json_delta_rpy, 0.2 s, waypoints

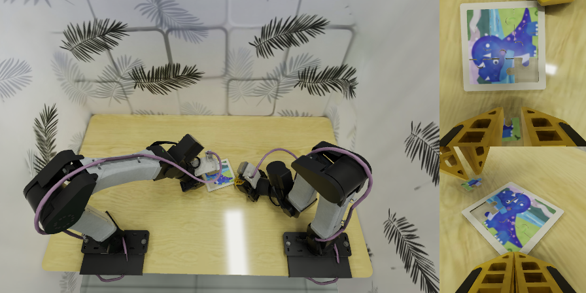R 206 -71 16, 37 80 -47, 91 -42 0, 0. L 201 60 44, 14 -37 -92, -94 -35 0, 16. Camera -123 -16 866, 48 1 -88, 1 -100 0

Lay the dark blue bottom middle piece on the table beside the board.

{"right": {"position": {"x": -10.0, "y": -9.5, "z": -18.0}, "rotation": {"roll": -3.5, "pitch": 3.5, "yaw": -0.6}}, "left": {"position": {"x": 2.6, "y": -35.8, "z": 9.7}, "rotation": {"roll": -2.9, "pitch": -1.0, "yaw": 0.5}}}
